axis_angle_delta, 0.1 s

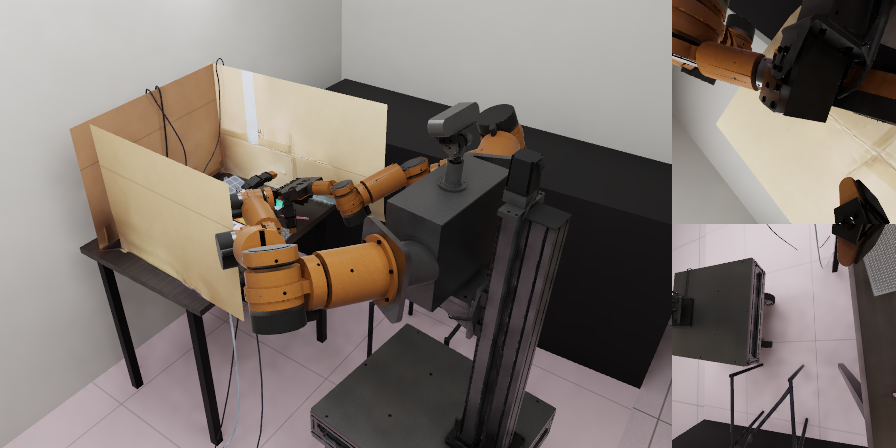R 716 -86 32, -26 21 -94, -71 63 33, 150, tips -94 -45 167, -184 -206 115, -161 -230 108, -37 -90 43, -19 -109 35. L 784 -75 157, 4 -94 33, 11 -33 -94, 151, tips -95 47 167, -184 208 114, -160 229 104, -37 91 42, -18 109 35. Base. Camera -610 1163 1267, 55 -62 -56, -75 -66 0

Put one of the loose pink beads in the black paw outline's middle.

right position: 0.0 0.0 0.1; rotation: 0.95 -0.32 0.00 0.1; thumb: 0.0 0.0 0.0; index: 0.0 0.0 0.0; middle: 0.0 0.0 0.0; ring: 0.0 0.0 0.0; little: 0.0 0.0 0.0
left position: 0.0 -0.1 0.1; rotation: 0.03 -0.83 -0.56 0.1; thumb: 0.0 -0.1 0.0; index: 0.0 0.0 0.0; ring: 0.0 0.0 0.0; little: 0.0 0.0 0.0
base: 0.0 0.0 0.0
